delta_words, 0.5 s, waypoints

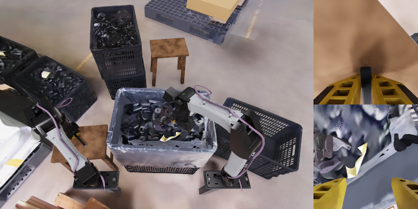R 120 802 372, 5 100 -1, 76 -4 -65, 59. L -508 1046 416, 7 100 -2, 68 -3 74, 12. Camera 1464, 0 85 52, 100 0 0

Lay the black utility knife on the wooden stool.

R left 75 down 60 near 18 tipnear 2 cw 6 tipleft 3 close 1 L down 6 away 2 tipaway 1 cw 1 close 7
